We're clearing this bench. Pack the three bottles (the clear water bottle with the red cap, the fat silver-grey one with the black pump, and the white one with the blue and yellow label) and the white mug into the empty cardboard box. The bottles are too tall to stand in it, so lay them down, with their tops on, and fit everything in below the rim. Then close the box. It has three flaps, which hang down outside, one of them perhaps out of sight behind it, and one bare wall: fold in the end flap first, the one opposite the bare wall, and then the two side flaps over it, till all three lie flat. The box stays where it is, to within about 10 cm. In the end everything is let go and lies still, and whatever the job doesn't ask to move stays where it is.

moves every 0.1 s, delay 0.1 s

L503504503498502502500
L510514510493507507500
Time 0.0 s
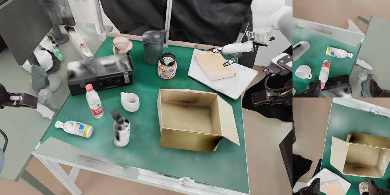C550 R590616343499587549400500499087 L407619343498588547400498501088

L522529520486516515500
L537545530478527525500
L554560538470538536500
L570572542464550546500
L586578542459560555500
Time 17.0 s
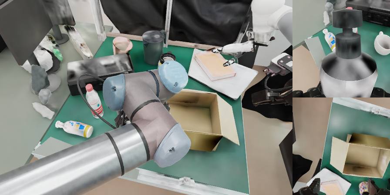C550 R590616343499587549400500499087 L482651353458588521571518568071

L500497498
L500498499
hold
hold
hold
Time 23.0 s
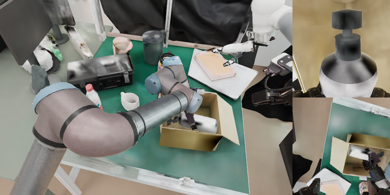C550 R590616343499587549400500499087 L556700376537579452512547587071

L500524494
L500525494
L500525494
L501524495
L501518496500500500514
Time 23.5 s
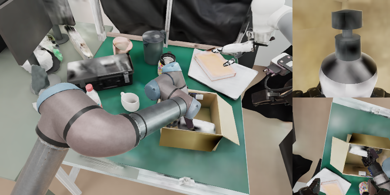C550 R590616343499587549400500499087 L556708374537579452512547587071

L501512497500500500509
L501507498500500499509
L501504498500500499509
L501502498500500500506
L500502499
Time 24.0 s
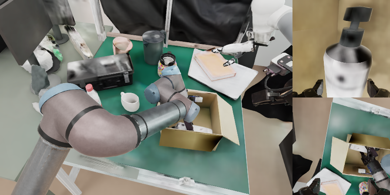C550 R590616343499587549400500499087 L556711374538579452512547587080

hold
hold
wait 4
L500494503
L500489506
L501484509
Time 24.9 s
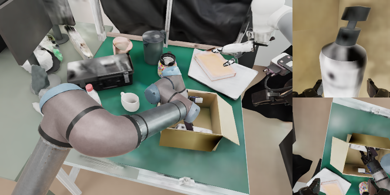C550 R590616343499587549400500499087 L556711373537579452512547587080

L501480511
L501482510
L501481509
L501480509
L501483508
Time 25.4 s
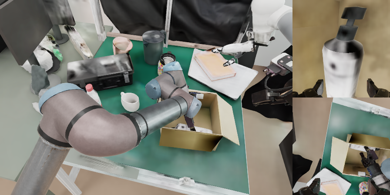C550 R590616343499587549400500499087 L556706376537579452512547587080

L501481508
L501480509
L500482507
L500480507
L500478507
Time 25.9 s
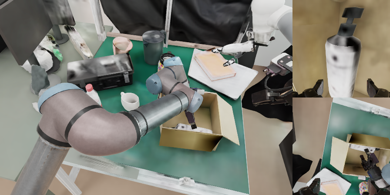C550 R590616343499587549400500499087 L557702378537579452512548587080

L500480506
L501478506
L501477506
L501475506
L501473507
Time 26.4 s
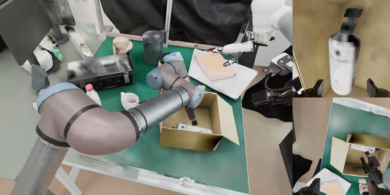C550 R590616343499587549400500499087 L557696380537579452512548587080

L501472507
L500472507
L500475506
L500475506501500499508
L500475506501500499508
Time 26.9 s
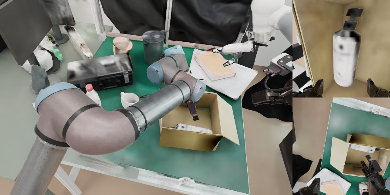C550 R590616343499587549400500499087 L557689382537579452512548587080

L501474506501500499508
L501473506500500499508
L501472507
L500473507
L500479505
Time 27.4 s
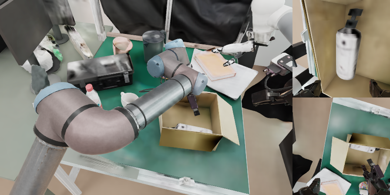C550 R590616343499587549400500499087 L557683383537580452512547587088

L500486503
L500492502
L500496501
L500497501
hold
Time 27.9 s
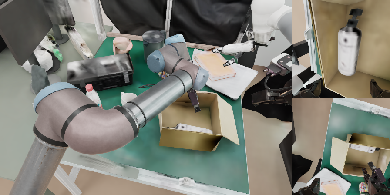C550 R590616343499587549400500499087 L557679384537579452512548587088

hold
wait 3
L492502505503500501500
L471506521508500503500
L438510542515501508500
L400510565523502512500
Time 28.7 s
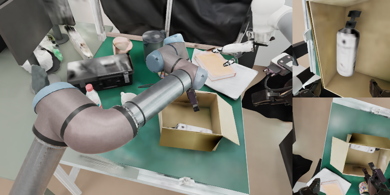C550 R590616343499587549400500499087 L554680387536581454512545589088

L411508556520502511500
L384507568524502515500
L411504550518501512500
L385501560522502516500
L364497565524502520500
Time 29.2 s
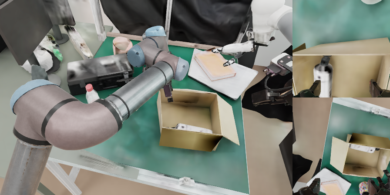C550 R590616343499587549400500499087 L524683407525593474509525596088

L387496552519501517500
L377492552519501519500
L384489544517501519500
L401489535514501516500
L428490524510501512500
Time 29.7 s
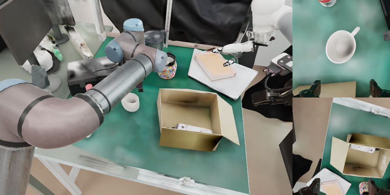C550 R590616343499587549400500499087 L492682423508599492508507599088

L456493514506500507500
L476495507503500504500
L488497503
L494498501
L497498501
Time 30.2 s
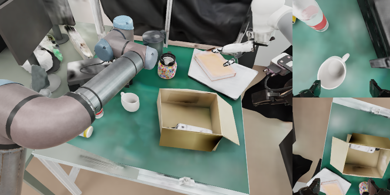C550 R590616343499587549400500499087 L478680428500600499508501600088

hold
hold
hold
hold
hold
L502506500500500500460
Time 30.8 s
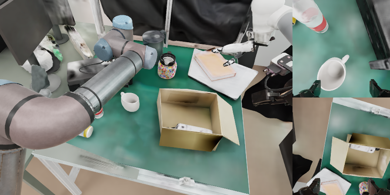C550 R590616343499587549400500499087 L477680428500600499508501600088

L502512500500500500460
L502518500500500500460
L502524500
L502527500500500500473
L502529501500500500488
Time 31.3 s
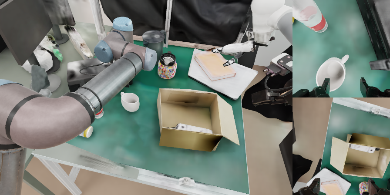C550 R590616343499587549400500499087 L477682428500600500508500600053

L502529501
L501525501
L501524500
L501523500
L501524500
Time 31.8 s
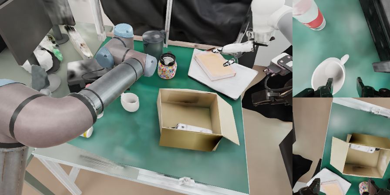C550 R590616343499587549400500499087 L478689429500600500508500600046

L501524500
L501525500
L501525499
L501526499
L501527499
